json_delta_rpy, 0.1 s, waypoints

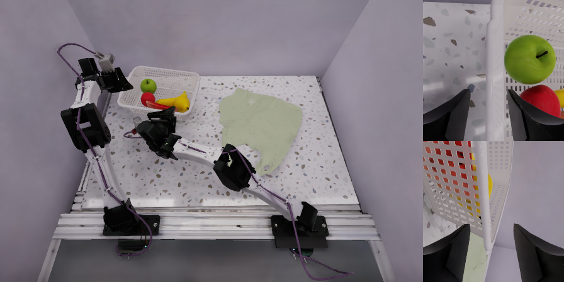R 437 183 114, 97 2 -22, 22 -4 97, 53. L 617 425 91, 76 -31 -57, -14 -94 33, 45. Camera -119 13 850, 50 0 -87, 0 -100 0

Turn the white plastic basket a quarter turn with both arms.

{"right": {"position": {"x": 5.2, "y": -3.5, "z": -6.3}, "rotation": {"roll": -0.4, "pitch": 1.4, "yaw": 0.7}, "grip": 0.60}, "left": {"position": {"x": 1.6, "y": -2.9, "z": 6.6}, "rotation": {"roll": 0.6, "pitch": -0.8, "yaw": -0.3}}}
